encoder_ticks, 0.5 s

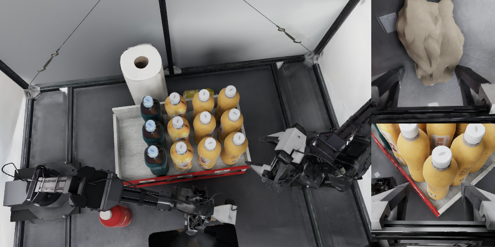R joints 42 -33 31 -51 86 82, -13 -198 326, 51 59 -63, 77 -64 2, 69. L joints -15 43 -23 0 78 1, -127 -19 14, 4 15 -99, -96 26 0, 69. Camera -180 -4 1062, 34 -2 -94, -12 -99 -2
2522,1670,2396,1466,3021,2976,69,1879,2543,1791,2052,2933,2058,69

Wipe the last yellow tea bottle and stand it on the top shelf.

2522,1670,2396,1466,3021,2976,70,1877,2497,1733,2053,3030,2060,70
